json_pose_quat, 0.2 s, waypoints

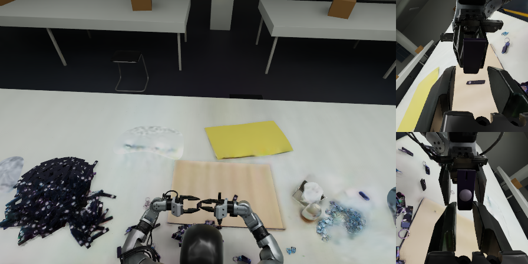R 296 15 201, 10 98 -19, 77 4 64, 17. L 295 37 198, 11 -99 -6, -77 -5 -63, 37. Camera -101 22 1073, 68 4 -73, 8 -100 2
{"right": {"position": [0.296, 0.015, 0.201], "rotation": [0.237, -0.360, -0.682, -0.591], "gripper": 0.017}, "left": {"position": [0.295, 0.037, 0.198], "rotation": [0.261, 0.346, -0.640, 0.635], "gripper": 0.037}}

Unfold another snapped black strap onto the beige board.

{"right": {"gripper": 0.000}, "left": {"position": [0.294, 0.038, 0.198], "rotation": [0.259, 0.344, -0.640, 0.636], "gripper": 0.033}}
